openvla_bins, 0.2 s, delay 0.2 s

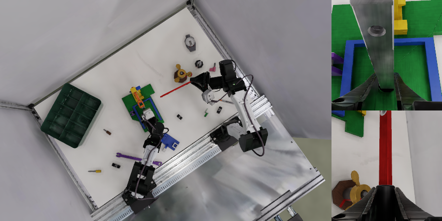R 134 -143 1193, -93 10 35, -32 -68 -66, 20. L -115 5 1377, -42 -81 41, 89 -45 5, 16. Camera 1425, 0 -8 -100

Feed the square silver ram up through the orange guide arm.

128 128 128 128 128 128 0 128 128 128 127 128 128 0
